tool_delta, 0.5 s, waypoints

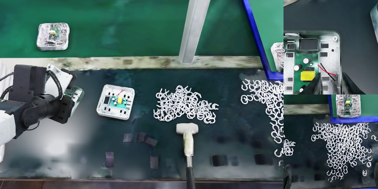R 371 405 250, 2 88 47, 100 -1 -2, 98. L -228 667 293, 20 86 47, 92 0 -38, 24. Camera 712, -2 90 43, 100 2 0

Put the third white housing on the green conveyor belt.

R500500500 L509502500500506503501
